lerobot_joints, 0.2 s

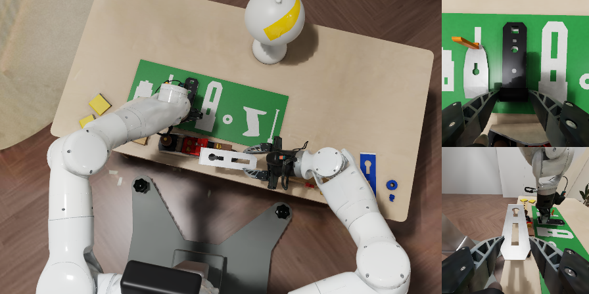R joints 8 -32 -41 -88 67 -19 53, 390 -113 166, -5 86 -51, 100 6 1, 50. L joints -2 -75 44 -64 -158 32 33, 529 120 21, 17 -1 -98, -4 -100 0, 52. Camera 163 -93 1413, 20 5 -98, 20 -98 -1
{"right_j1.pos": 7.8, "right_j2.pos": -31.8, "right_j3.pos": -40.9, "right_j4.pos": -88.3, "right_j5.pos": 67.3, "right_j6.pos": -19.5, "right_j7.pos": 52.7, "right_grip.pos": 59, "left_j1.pos": -2.4, "left_j2.pos": -74.7, "left_j3.pos": 44.5, "left_j4.pos": -63.6, "left_j5.pos": -158.4, "left_j6.pos": 31.6, "left_j7.pos": 33.3, "left_grip.pos": 61}

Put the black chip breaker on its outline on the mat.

{"right_j1.pos": 7.8, "right_j2.pos": -31.8, "right_j3.pos": -40.9, "right_j4.pos": -88.3, "right_j5.pos": 67.3, "right_j6.pos": -19.5, "right_j7.pos": 52.7, "right_grip.pos": 45, "left_j1.pos": -2.4, "left_j2.pos": -74.7, "left_j3.pos": 44.5, "left_j4.pos": -63.6, "left_j5.pos": -158.4, "left_j6.pos": 31.6, "left_j7.pos": 33.3, "left_grip.pos": 77}
